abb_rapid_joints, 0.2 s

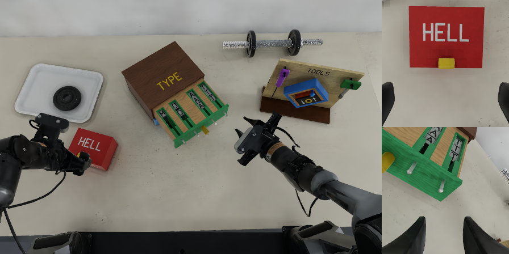R joints 18 81 -17 -22 -31 -22, 305 -168 122, 74 40 -53, 66 -56 50, 36. L joints 8 66 -40 -9 55 30, 219 303 156, 25 -8 -97, -30 -95 0, 103. Camera -1 -4 865, 38 -2 -92, -3 -100 1
T_ROB_R: MoveAbsJ [17.8,81.4,-17.4,-21.7,-30.6,-22.2], vmax, fine, tool0;
T_ROB_R: g_MoveTo 35.6;
T_ROB_L: MoveAbsJ [8.2,65.6,-40.4,-9.3,55.2,30.1], vmax, fine, tool0;
T_ROB_L: g_MoveTo 103.5;

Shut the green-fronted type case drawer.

T_ROB_R: MoveAbsJ [27.6,83.2,-18.4,-10.1,-28.8,-14.3], vmax, fine, tool0;
T_ROB_R: g_MoveTo 31.6;
T_ROB_L: g_MoveTo 104.6;
